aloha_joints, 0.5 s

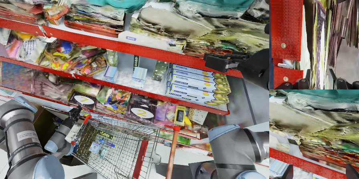R joints -9 -31 -126 -99 34 73, 372 -307 412, 84 0 -54, 2 -100 2, 88. L joints -51 -196 -104 97 30 -74, 520 335 -254, 90 -39 -19, 20 -2 98, 33. Camera 130 -12 655, 50 -10 -86, -11 -99 5
[-0.889, -3.419, -1.816, 1.700, 0.518, -1.292, 0.38, -0.149, -0.548, -2.206, -1.729, 0.587, 1.269, 1.00]

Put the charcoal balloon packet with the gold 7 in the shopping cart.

[-0.965, -3.400, -1.760, 1.672, 0.589, -1.344, 0.38, -0.149, -0.548, -2.206, -1.729, 0.587, 1.269, 1.00]
